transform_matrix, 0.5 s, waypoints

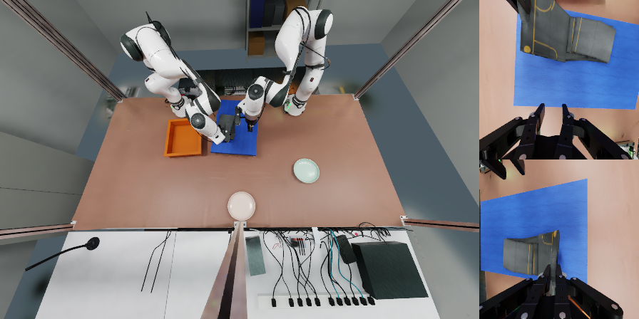R 398 -115 228, -29 15 -94, 95 -7 -31, 12. L 345 78 258, -14 -4 -99, -99 2 14, 35. Camera 869 25 1051, -34 -2 -94, 0 100 -2
right matrix: 0.111 0.950 -0.293 0.398 0.986 -0.069 0.152 -0.115 0.125 -0.306 -0.944 0.228; gripper: 0.012
left matrix: -0.011 -0.991 -0.137 0.345 -0.999 0.016 -0.040 0.078 0.042 0.136 -0.990 0.258; gripper: 0.035

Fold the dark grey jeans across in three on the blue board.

right matrix: 0.092 0.989 -0.117 0.347 0.986 -0.074 0.148 -0.116 0.138 -0.129 -0.982 0.268; gripper: 0.000
left matrix: -0.037 -0.989 -0.144 0.354 -0.998 0.044 -0.041 0.152 0.047 0.142 -0.989 0.261
